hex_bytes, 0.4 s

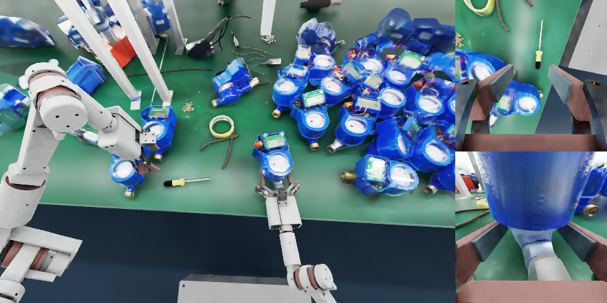R 121 672 223, -5 22 97, 100 0 5, 76. L -227 531 211, 10 99 2, 15 0 -99, 57. Base. Camera 705, -5 92 39, 100 5 0

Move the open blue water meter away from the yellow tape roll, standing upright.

7FE809804800800800A33800800800800800800498800800800
